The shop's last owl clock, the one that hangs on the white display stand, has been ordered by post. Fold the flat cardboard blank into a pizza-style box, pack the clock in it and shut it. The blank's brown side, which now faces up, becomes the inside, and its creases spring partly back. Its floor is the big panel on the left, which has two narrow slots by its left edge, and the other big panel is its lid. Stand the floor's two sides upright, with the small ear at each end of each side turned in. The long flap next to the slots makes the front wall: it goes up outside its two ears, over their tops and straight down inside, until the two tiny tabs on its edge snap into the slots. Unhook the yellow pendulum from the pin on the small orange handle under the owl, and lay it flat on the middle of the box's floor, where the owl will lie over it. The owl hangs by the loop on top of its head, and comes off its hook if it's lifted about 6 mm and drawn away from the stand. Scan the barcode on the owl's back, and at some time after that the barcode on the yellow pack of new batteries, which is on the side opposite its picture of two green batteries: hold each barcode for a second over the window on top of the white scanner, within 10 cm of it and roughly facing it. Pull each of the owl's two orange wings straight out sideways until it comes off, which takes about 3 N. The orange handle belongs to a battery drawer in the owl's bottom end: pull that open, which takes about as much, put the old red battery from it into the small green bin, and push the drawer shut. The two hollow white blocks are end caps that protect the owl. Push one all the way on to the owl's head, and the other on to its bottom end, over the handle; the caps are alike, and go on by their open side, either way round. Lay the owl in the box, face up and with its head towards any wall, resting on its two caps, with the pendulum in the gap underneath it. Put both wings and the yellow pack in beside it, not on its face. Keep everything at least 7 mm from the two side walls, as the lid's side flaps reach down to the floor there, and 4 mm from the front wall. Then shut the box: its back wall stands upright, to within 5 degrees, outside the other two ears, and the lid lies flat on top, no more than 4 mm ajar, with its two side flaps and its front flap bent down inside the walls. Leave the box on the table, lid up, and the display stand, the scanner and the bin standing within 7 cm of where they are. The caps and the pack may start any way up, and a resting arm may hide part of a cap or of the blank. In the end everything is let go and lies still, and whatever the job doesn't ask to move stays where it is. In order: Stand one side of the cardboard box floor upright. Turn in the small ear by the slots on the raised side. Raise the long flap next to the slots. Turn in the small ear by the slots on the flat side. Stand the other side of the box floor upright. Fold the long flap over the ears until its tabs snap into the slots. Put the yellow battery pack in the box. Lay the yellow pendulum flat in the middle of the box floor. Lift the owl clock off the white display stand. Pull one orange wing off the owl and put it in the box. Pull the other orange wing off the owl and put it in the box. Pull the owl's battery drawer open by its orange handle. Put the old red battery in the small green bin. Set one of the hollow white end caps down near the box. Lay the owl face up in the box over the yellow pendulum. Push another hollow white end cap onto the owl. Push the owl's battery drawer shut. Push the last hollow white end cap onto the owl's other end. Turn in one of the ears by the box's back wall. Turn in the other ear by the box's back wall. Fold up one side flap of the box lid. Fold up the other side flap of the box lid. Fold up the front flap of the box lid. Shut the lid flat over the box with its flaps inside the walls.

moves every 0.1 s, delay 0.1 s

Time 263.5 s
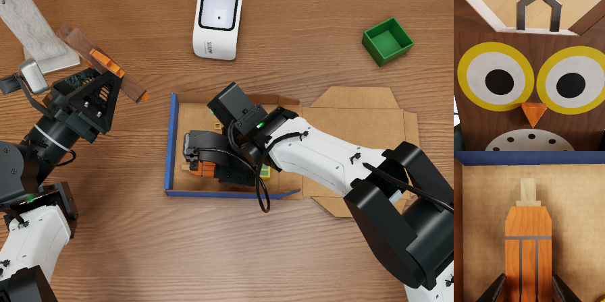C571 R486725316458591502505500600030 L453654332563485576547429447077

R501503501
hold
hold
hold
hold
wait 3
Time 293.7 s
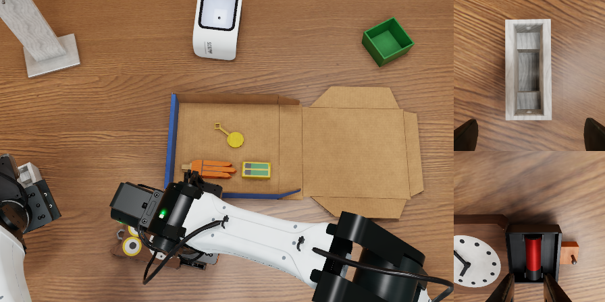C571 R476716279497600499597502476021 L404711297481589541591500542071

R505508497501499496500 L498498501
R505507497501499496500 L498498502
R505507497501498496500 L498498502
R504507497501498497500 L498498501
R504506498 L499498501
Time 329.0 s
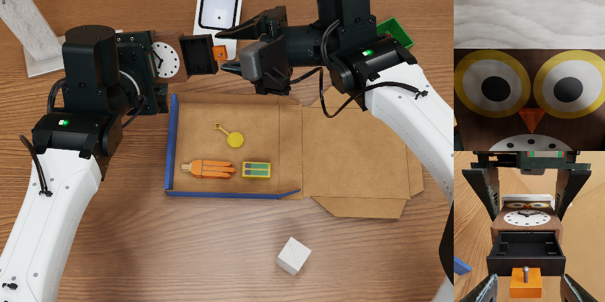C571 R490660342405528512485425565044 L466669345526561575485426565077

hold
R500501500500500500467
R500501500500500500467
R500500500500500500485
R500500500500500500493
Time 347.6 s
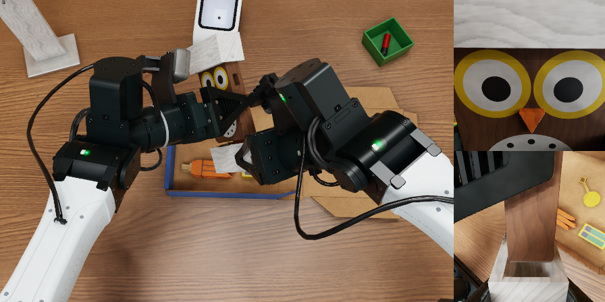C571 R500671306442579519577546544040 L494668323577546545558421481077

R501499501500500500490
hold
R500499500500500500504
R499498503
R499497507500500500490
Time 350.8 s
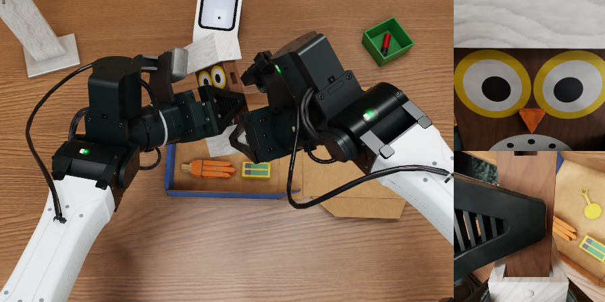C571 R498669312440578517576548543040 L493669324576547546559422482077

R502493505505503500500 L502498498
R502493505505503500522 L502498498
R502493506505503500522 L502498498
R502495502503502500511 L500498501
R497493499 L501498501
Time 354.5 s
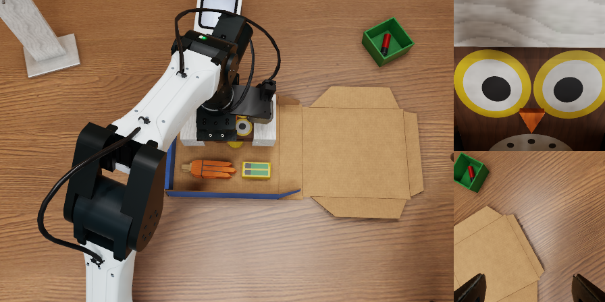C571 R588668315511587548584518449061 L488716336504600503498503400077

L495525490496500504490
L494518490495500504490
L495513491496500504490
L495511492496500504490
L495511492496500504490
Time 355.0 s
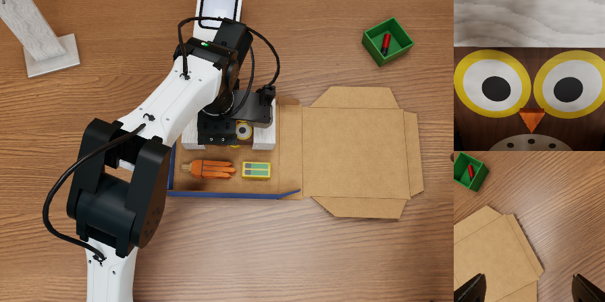C571 R588668315511587548584518449061 L488719336504600503498503400077

L495511492496500504490
L496509493497500503490
L497506494
L498503496
L499502497
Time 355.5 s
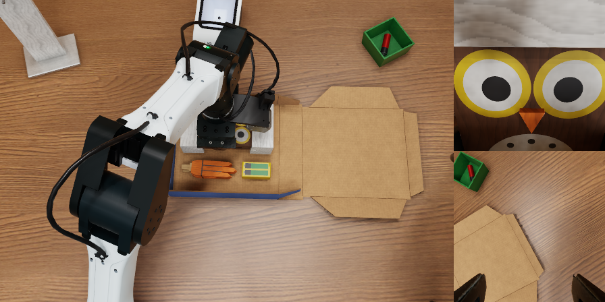C571 R588668315511587548585517449061 L487722334501600500498500400077

hold
hold
hold
hold
hold
L500499500500500500514
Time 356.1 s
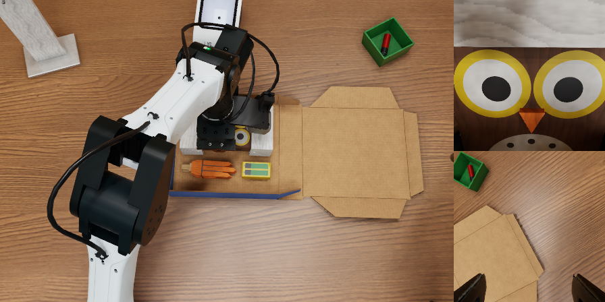C571 R588668315511587548585517449061 L487722334501600500498500400077

L500499500500500500512
L501499501500500500509
hold
hold
hold
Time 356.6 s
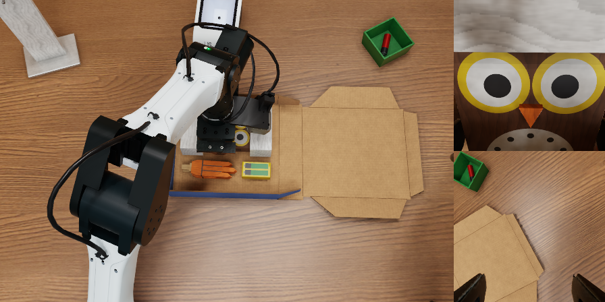C571 R588668315511587548585517449061 L487722334501600500498500400088

R485508506498487498500 L502483505502500499500
R470517512496474497500 L503467508504500498500
R454526516496461496500 L504458510505500498500
R444530516496452495500 L504453509506500497500
R439530511497447495500 L500452506506499497500
R437529508498445496500 L497452504507497497500
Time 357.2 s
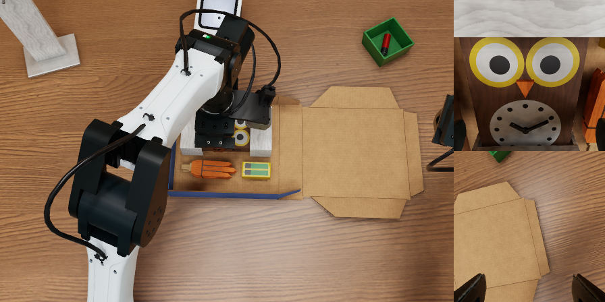C571 R573678320496590544599510489061 L487713333499600497498497400088

R435529503500444497500 L482455498510492497500
R434529499501444498500 L468456493512486497500
R434529491503443499500 L452456485514481497500
R434528487504443500500 L444459486515477498500
R435528481505443501500 L441461484515476498500
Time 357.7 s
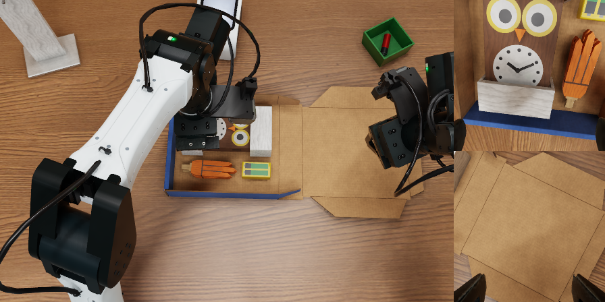C571 R550692319473591531584506555061 L475698328502600509513509401088

R435527477505443502500 L442463483515476498500
R437527470506443504500 L443463482516476498500
R438526466507443505500 L443463482516477498500
R448527467506450506500 L443464481516477498500
R456529471505457507500 L443465481515477498500
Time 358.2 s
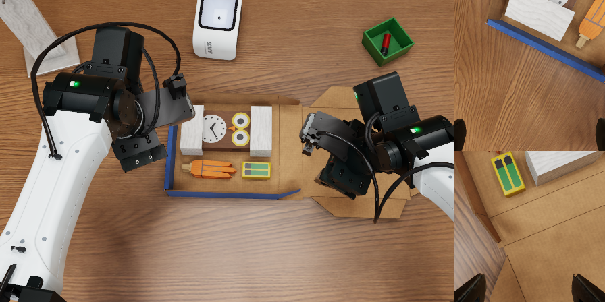C571 R528704309457590511529502596061 L453683320499595530543527414088

R471533481503471506500 L444466480515477498500
R481536489502482505500 L445466480514477498500
R490534497500491504500 L453471481512481498500
R493531501499494503500 L461476483511484498500
R494518510498496503500 L479486489507491498500
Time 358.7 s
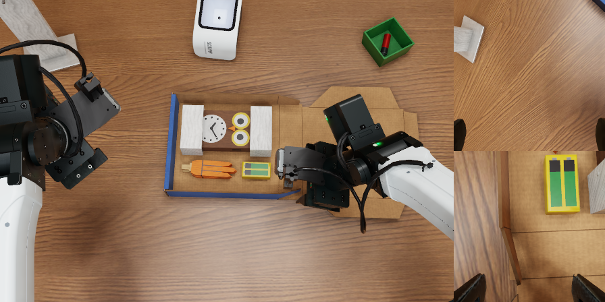C571 R522720307453588505506498600061 L431669313489588545566541437088

R496507517498497503500 L491493493504496498500
R490497524500498504500 L499499497
R484491530502498505500 L499500497
R480491525502498505500 L499500497
R479493522501498504500 L499500497
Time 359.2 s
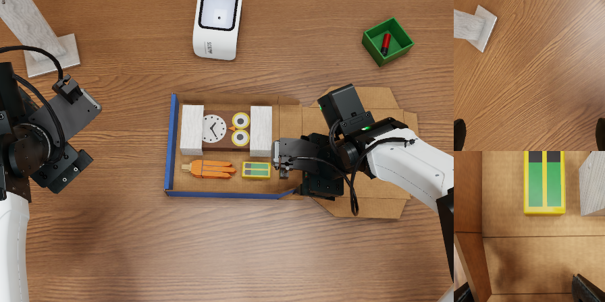C571 R521723314453588502505500600061 L429668312488587547568542440088

R483493515500499504500 L499499498
R487493510500499504500
R489494504500499504500
R489494503500499504500
R489494503500499504500
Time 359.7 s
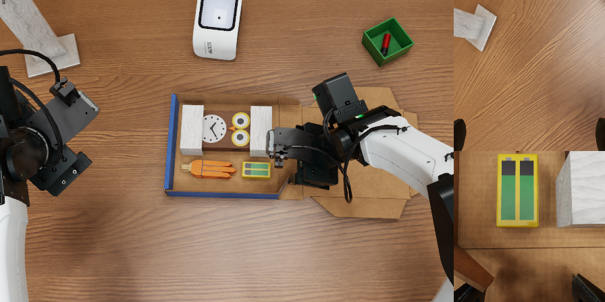C571 R520723317453588503505499600061 L429668311489587548569542440088

R489494503500499504500
R490494503500499503500
R492496501
R495498499
R498500498
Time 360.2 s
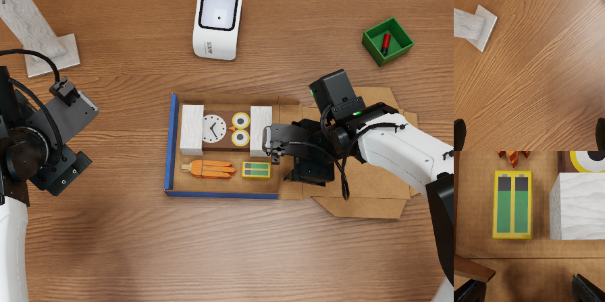C571 R517721318450587503504499600061 L429668312489587548569542440088

hold
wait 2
R506485499
R512470499501501500500
R515457507503501501500
R515447518507500502500
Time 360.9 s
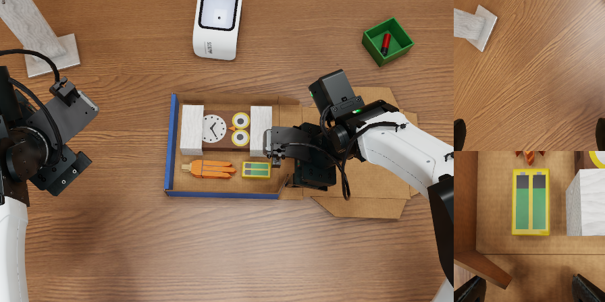C571 R519718314452588496504507600061 L429668312489587548569542441088

R511457536509500503500
R508473544508499502500
R507487545505499501500
R508499544
R509501544
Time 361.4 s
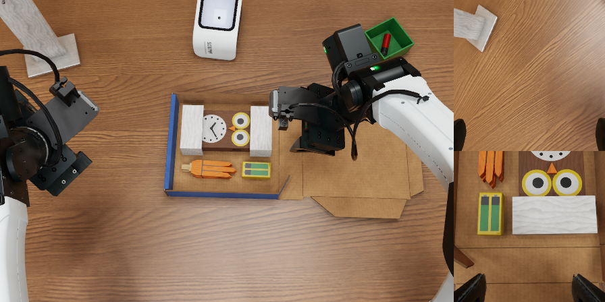C571 R520706330450586501504501600061 L429668312489587548569542441088

R508498547
R508504545503499500500
R508512543503499500500
R509527526
R509536512
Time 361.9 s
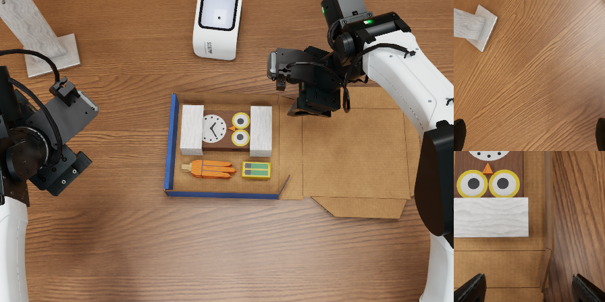C571 R519710346450586502503500600061 L429668312489587548569542441088

R510536498
R511536487
R511527478497500498500
R510515475
R510504482
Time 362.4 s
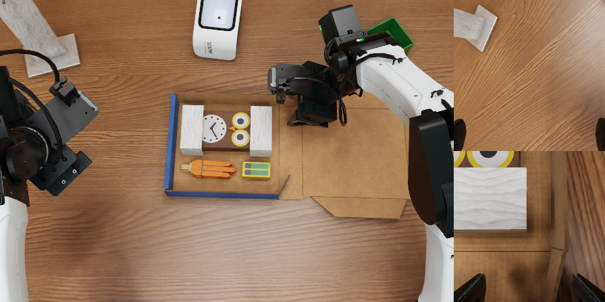C571 R521723342450587500503502600061 L429668312489587548569542441088

R504494487
R499487491505501500500
R497486489504501500500
R497488490
R498489492
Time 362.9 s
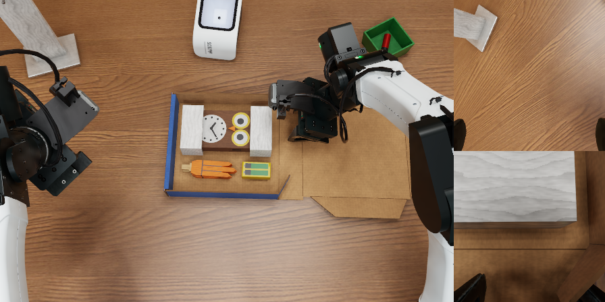C571 R520724337450586499503502600061 L429668312489587548569542441088

R498490494503500499500
R497490493503500499500
R497490493503500499500
R497490493503501499500
R500490496504501499500
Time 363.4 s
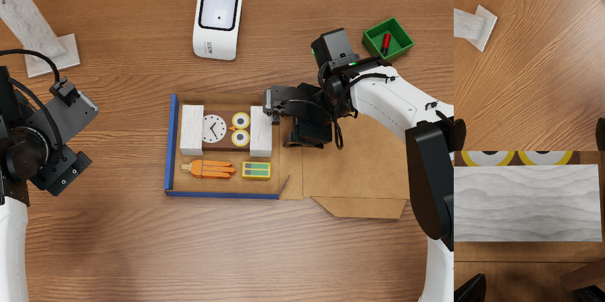C571 R517724335450586499503503600061 L429668312489587548569542441088

R502490498504501499500
R504490499504501499500
R504490500504501499500
R504490500503501499500
R504490500503500499500
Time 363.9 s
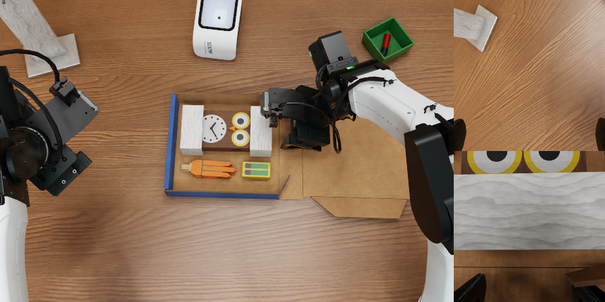C571 R517724334449586499503503600061 L429668312489587548569542441088

R503492501503500499500
R503496500
R503500499
R502502500
R502501500
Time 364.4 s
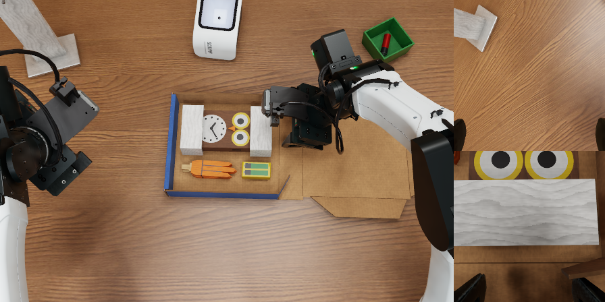C571 R517721334450586502504500600061 L429668312489587548569542441088

hold
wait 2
R505487504501500500500 L514506501497498497494
R509474507502501500500 L527513503495497494494
R509465513504501501500 L533517504493496492500
R511462519506501502500 L536522504491493490491
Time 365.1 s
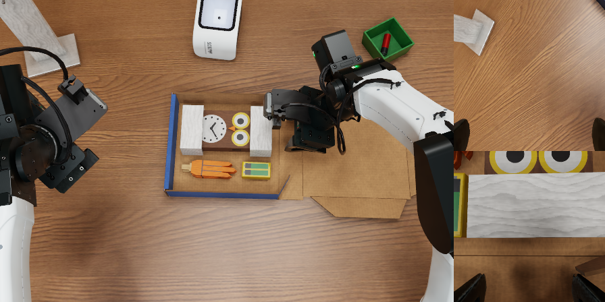C571 R519717332451587499503503600061 L435669313492588547570539440083

R515465518505500502500 L538524503490492489491
R519470514503500501500 L541524503490491488495
R513478512504500502500 L529519501491491491500
R519486516504499502509 L530519501491491491491
R528493517502499502509 L535520502491491491491
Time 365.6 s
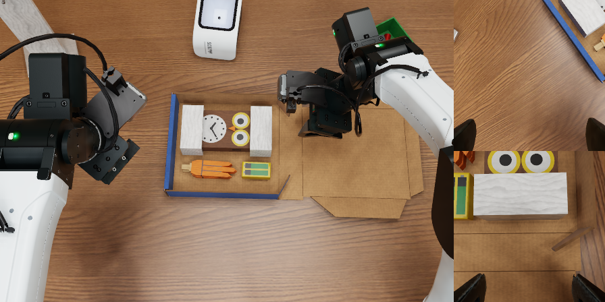C571 R524709335451587501504501600063 L447675314499592539577526442072

R538498520500499502500 L542521503490491489495
R527502517 L531516503492492492500
R525509515499497502508 L532514504493492491491
R528513514497496502508 L538514505494492489491
R534514516496496503500 L546516507493492487500
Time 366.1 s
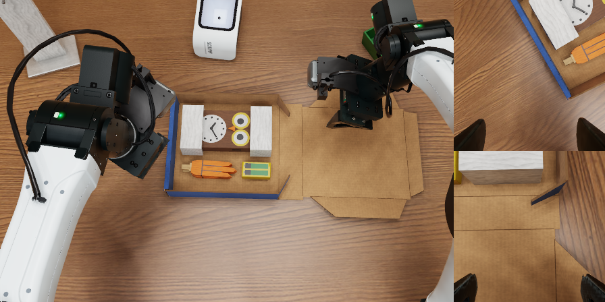C571 R538707340453588500503501600077 L460682315505595530584512447057

R527512516498498503500 L535512505494494490500
R527512516499498503509 L535512504493494490491
R529510516499497503509 L540511506493493489491
R534511519498497503500 L548514508492493487500
R529512517499499503500 L538509507494494489500
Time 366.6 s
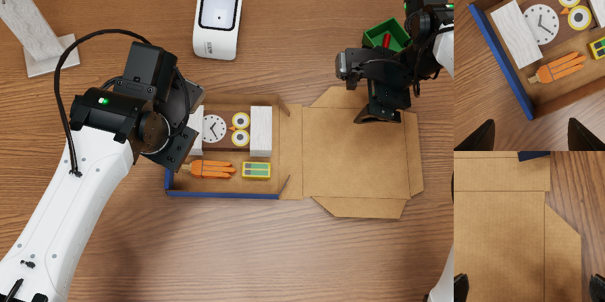C571 R552708345453588497502505600086 L474689316514597522589498454048

R524512515499498503506 L538508506494494489491
R521511512498498503506 L542508507494494489491
R523512514499498502500 L550512508492494488500
R519513511 L539510505493495490500
R513512507 L539510505493494489491
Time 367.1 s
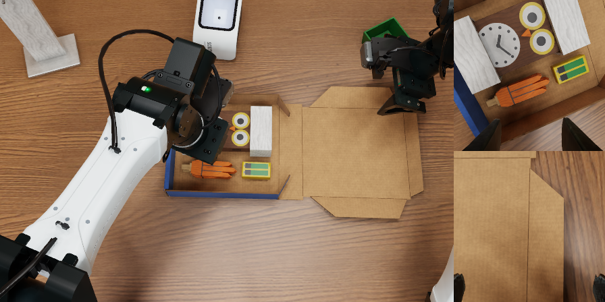C571 R561709350452588496501505600091 L487695318523596516591485461040

R505511504 L543509506493494489491
R503510504498500502500 L550513506491494488500
R502511503497500502500 L540511503492495490500
R502511503497500502500 L539510503492495490491
R502510501498501502500 L543510504492494489491
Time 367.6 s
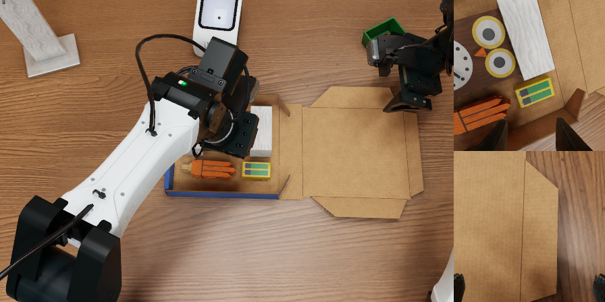C571 R562711350452588495500505600091 L499700321532594511591472469027

R502505501 L550513505491494487500
L539511501492496490500
L539511500491495490491
L544511503491495489491
L551514503490495488500
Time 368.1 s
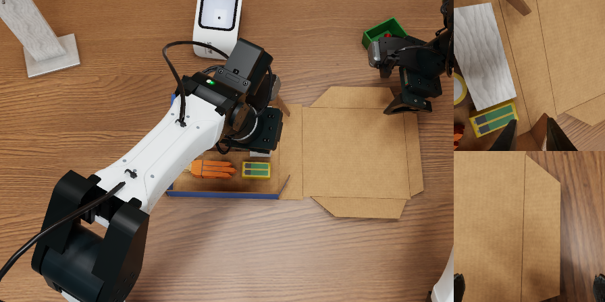C571 R563712350451587495501507600091 L514705323543590508589459478015

L539512499491496491500
L539511499491496491494
L541510502491496490494
L543512502491496490500
L538513498490496492500
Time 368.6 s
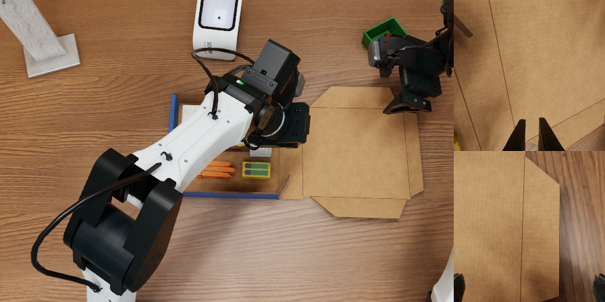C571 R563712350450587495501506600091 L526709325552585505585449486008

L528508497492498494500
L525505498494498494493
L524505499495499494493
L524506499495499495500
L522508497495500496500
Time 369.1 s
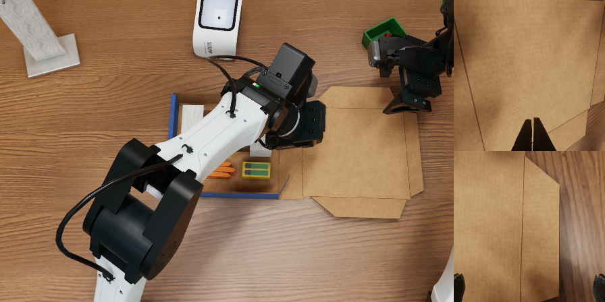C571 R563712350451587495501506600091 L534712326558582502582443494000

L520506497496500496500
L520505498496500496500
L519505498496501496500
L519506498496501497500
L517506497496501497500
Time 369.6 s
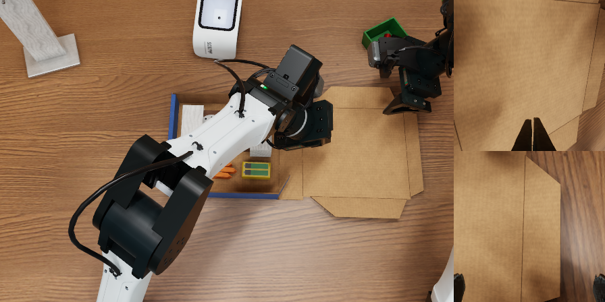C571 R563712350450587495501507600091 L537714327560580502580440497000

L515504497497501498500
L513503496498502498500
L511503497498502498500
L511503497498502498500
L511503496498502499500
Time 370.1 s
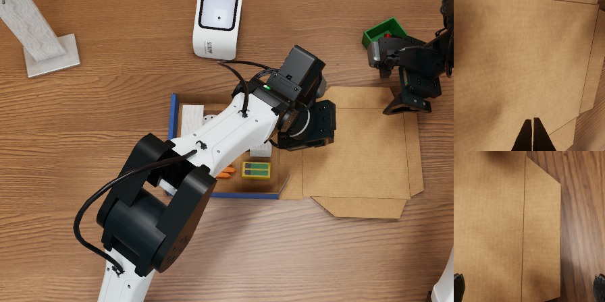C571 R563712350450587495501507600091 L539714327561579501579439499000

L509503496
L505501497
hold
hold
hold
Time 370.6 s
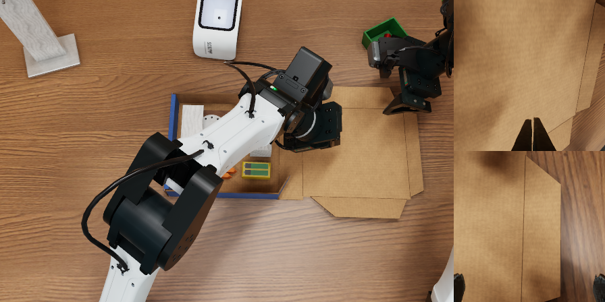C571 R563712350450587495501507600091 L542715326562579499579438498000

hold
hold
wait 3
R499507500 L504510500
R498515499 L509519499
R498513498 L508518499
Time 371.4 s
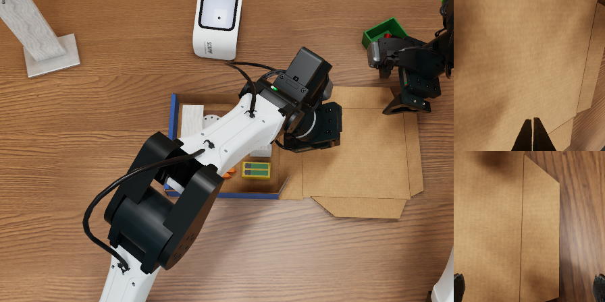C571 R563714351451587496501505600091 L542717326562578499578438498000

R498513496 L507519497500501500500
R498513498 L506516499
R497514497 L506518498
R498510498 L503515495
R498510498 L501514495
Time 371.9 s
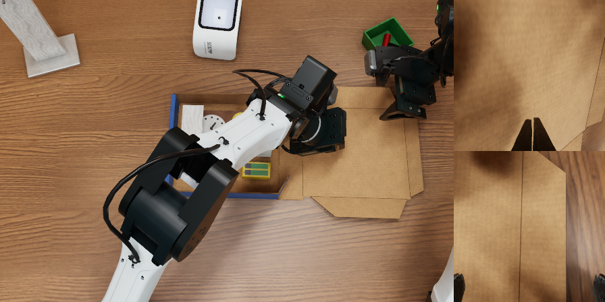C571 R563719350451587495501506600091 L545723326563578499578437497000

R498509499 L499513496
R498509498 L498515496
R498509497 L497517495
R498509498 L496518494
R498509498 L496519493498500502500
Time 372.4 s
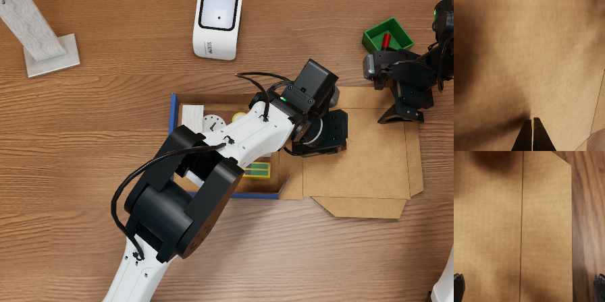C571 R562722349451587496501506600091 L546726327564577500577437496000

R498507499 L495517493498500502500
R498505498 L495515492498500503500
R498503499 L494515492498500503500
R498502499 L494514492498500503500
R498501500 L494515492498500503500
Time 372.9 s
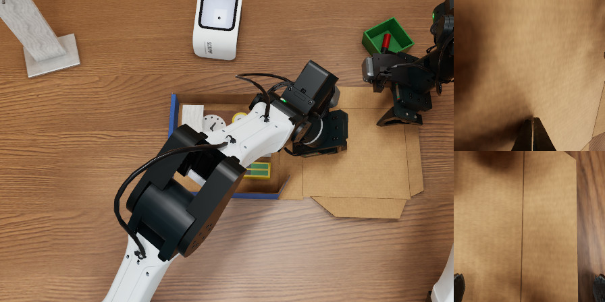C571 R562723349451587495501506600091 L547726327564577500577436496000

R498501500 L494515492498500503500
R498501500 L493514492498500503500
L493514492497500504500
L493514492497500504500
L493514492498500504500
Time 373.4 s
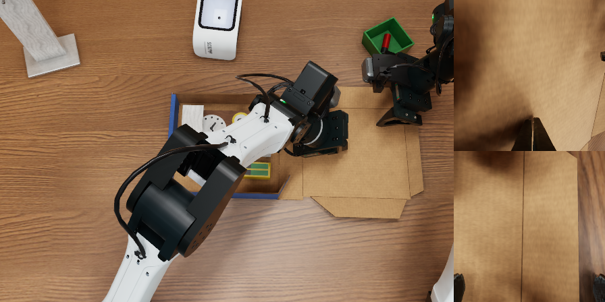C571 R562724349451587495502507600091 L547726327565576500576435496000

L493514492498500504500
L493514492497500504500
R499500501500500500484 L493514492497500504500
R499501501500500500484 L493513492497500504500
R499501501500500500477 L493514492498500504500
R499500501500500500484 L493514493498500504500
R499498501500500500490 L493514492498500504500
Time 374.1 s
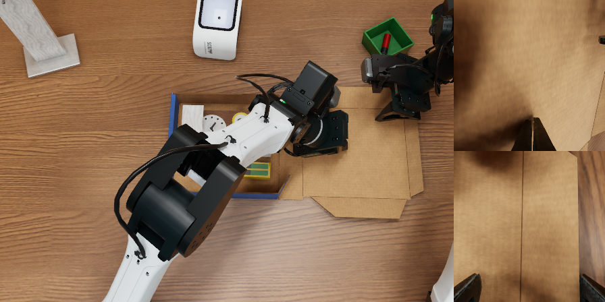C571 R562724350451587496502506600061 L547726327565576500576435496000

R499497498 L493513492498500504500
R499494498500500500492 L493513493498500504500
R499492498499500500494 L493513493498500505500
R499488496499500500489 L493513493498499505500
R498485496499499500491 L493513494498499504500
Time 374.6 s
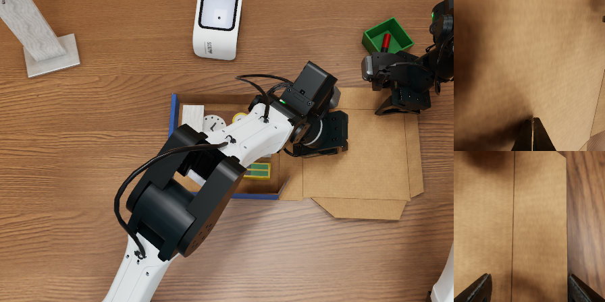C571 R562723350451587497503505600049 L547726327566575499575434496000

R498484494500499500485 L493513495499499505500
R498483492500499500489 L493513494498499505500
R498485488500499500489 L493513495499499505500
R498486483499499500493 L493513496499499505500
R497490477499499500494 L493513496499499505500
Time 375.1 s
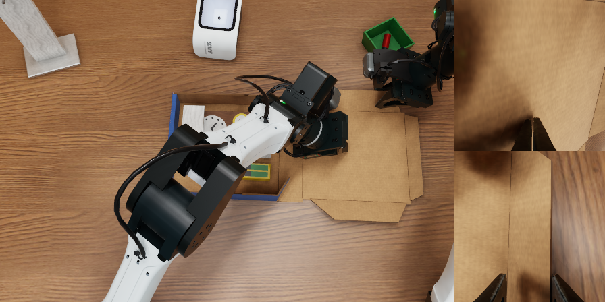C571 R562721350451587497503505600030 L547726326566575498575434496000

R498495474 L493513496499499505500
R499497474 L493513496499499505500
R500495477 L493513496499499505500
R501490486503499499500 L493513496499499505500
R501489488 L493513497500499505500
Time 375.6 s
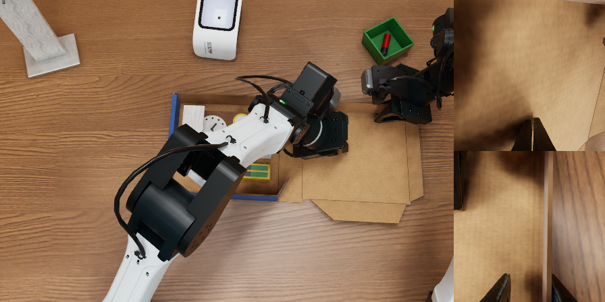C571 R561722342451587495503507600026 L547726326566575498575434496000

R501489491 L493513498500499505500
R501490492 L493513498500499505500
R501484502501499500514 L493513498500499505500
R502479515501499500514 L493513498500498505500
R502462515506500499515 L493513499500498506500
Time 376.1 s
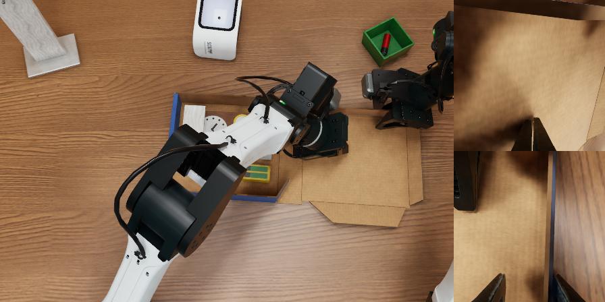C571 R561719339450586491502512599039 L547726325566575497575434496000

R502453512511501497509 L492513499500498506500
R500464480516503492507 L493513499501498505500
R499472460523505488500 L493512500501498505500
R499482443523506485505 L492513499500498506500
R501489440521508484500 L492513499500498506500
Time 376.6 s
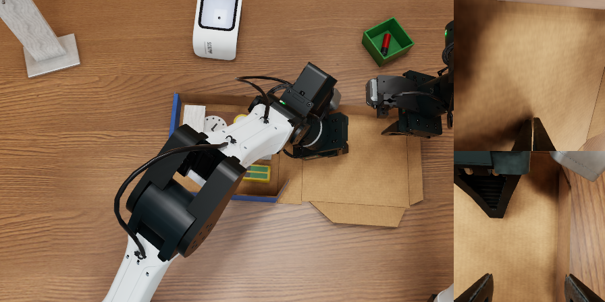C571 R560707328458590513504487599052 L547726325566575497575434496000

R503494440520509484500 L493513499501498505500
R504495441520510484500 L493512500501498505500
R505497446520510484506 L492513499500498506500
R506500452520511485506 L492513499500498506500
R509510470515511488500 L493513499501498506500
